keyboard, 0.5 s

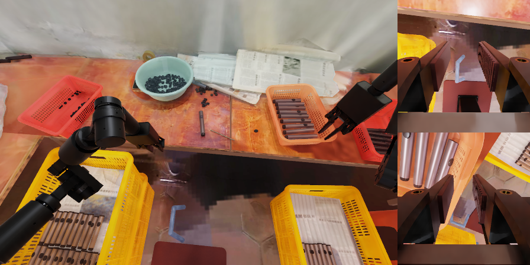R 500 604 373, -8 100 -5, 40 -2 -91, 24. L -174 678 342, 10 98 19, 99 -10 0, 35. Camera 751, 0 85 53, 100 0 0

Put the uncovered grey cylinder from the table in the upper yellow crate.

R> d24 f17 w44 e22 L> d126 r19 w58 i8 q3 j1 z2
